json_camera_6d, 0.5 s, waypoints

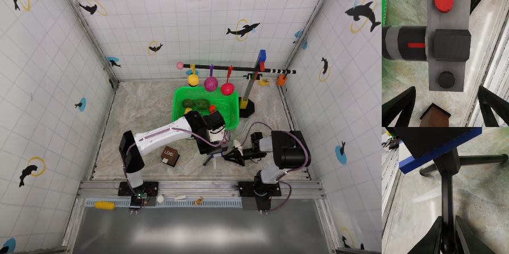R 192 166 966, -88 23 41, 16 -67 72, 13. L 76 87 844, 24 43 87, 22 85 -48, 67. Camera 945, -4 -50 -87
{"right": {"position": [0.192, 0.166, 0.966], "rotation": [-0.442, -0.706, -0.553, 0.165, -0.670, 0.724], "gripper": 0.013}, "left": {"position": [0.076, 0.087, 0.844], "rotation": [0.945, -0.307, -0.109, 0.221, 0.849, -0.480], "gripper": 0.067}}

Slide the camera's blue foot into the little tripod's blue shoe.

{"right": {"position": [0.193, 0.166, 0.966], "rotation": [-0.442, -0.707, -0.552, 0.165, -0.669, 0.725], "gripper": 0.000}, "left": {"position": [0.070, 0.078, 0.840], "rotation": [0.949, -0.300, -0.100, 0.219, 0.853, -0.474], "gripper": 0.068}}
